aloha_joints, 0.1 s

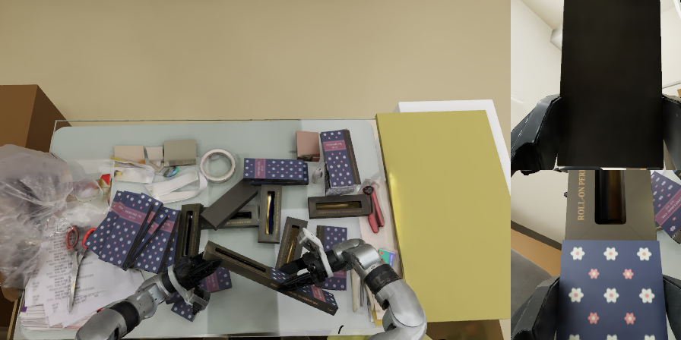R joints -53 -58 60 16 76 38 74, 210 -61 156, -29 93 -21, 58 0 -82, 61. L joints -48 70 -88 1 53 14 68, 258 76 191, 39 -88 27, 58 1 -81, 56. Camera 77 8 1117, 38 -2 -92, -2 -100 1
[-0.834, 1.228, -1.541, 0.009, 0.926, 0.242, 1.184, 0.69, -0.922, -1.016, 1.045, 0.276, 1.332, 0.656, 1.300, 0.75]

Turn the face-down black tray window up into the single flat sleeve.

[-0.819, 1.197, -1.551, -0.029, 0.948, 0.296, 1.140, 0.64, -0.922, -1.017, 1.045, 0.275, 1.333, 0.652, 1.300, 0.69]
